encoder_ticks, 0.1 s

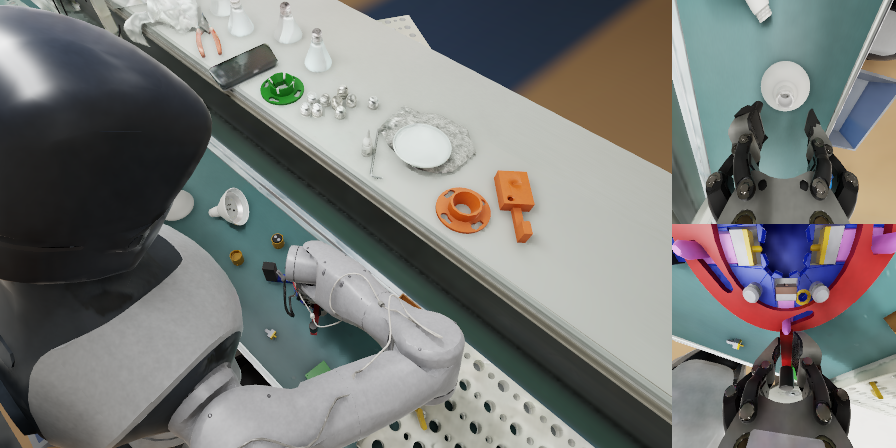R joints -4 -66 -25 -104 6 46 55, 289 -60 74, 0 0 -100, 60 -80 0, 16. L joints 144 41 -58 -79 46 -12 49, 234 555 129, 7 -33 -94, -98 -19 0, 54. Camera 64 -334 1065, 38 35 -85, 68 -74 0
2003,1302,1769,864,2114,2573,2672,16,3682,2513,1390,1148,2572,1906,2611,54

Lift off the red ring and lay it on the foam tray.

2005,1299,1770,867,2115,2573,2674,0,3679,2515,1391,1146,2572,1905,2611,54
